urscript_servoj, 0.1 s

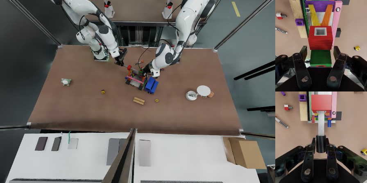R joints 50 -17 -3 -140 4 135 -20, 326 -149 284, 8 19 -98, 91 -42 -1, 24. L joints -56 8 20 -112 -41 121 -82, 423 61 291, -20 -45 -87, 91 -42 1, 58. Camera 877 25 1053, -31 0 -95, -2 100 0
servoj([0.8716, -0.2880, -0.0452, -2.4381, 0.0738, 2.3618, -0.3476]) # right
rq_move(182) # right
servoj([-0.9836, 0.1459, 0.3504, -1.9503, -0.7095, 2.1111, -1.4270]) # left
rq_move(81) # left

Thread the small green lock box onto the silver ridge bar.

rq_move(255) # right
servoj([-0.9879, 0.1613, 0.3443, -1.9421, -0.7198, 2.1198, -1.4301]) # left
